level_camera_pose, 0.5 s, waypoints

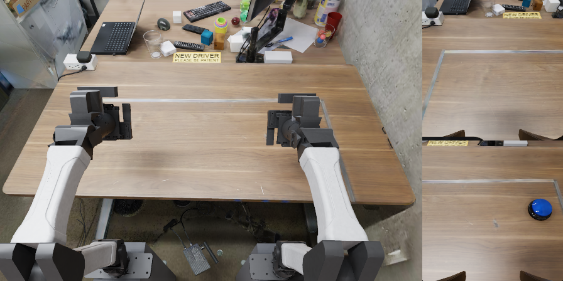R 221 655 453, 0 69 72, 100 0 0, 74. L -286 632 465, -1 64 77, 100 1 0, 74. Camera 868, 0 83 56, 100 0 0
R555664363500569572600500500074 L429658366499564577600501500074

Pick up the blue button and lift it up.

R568670366498560580600500502074
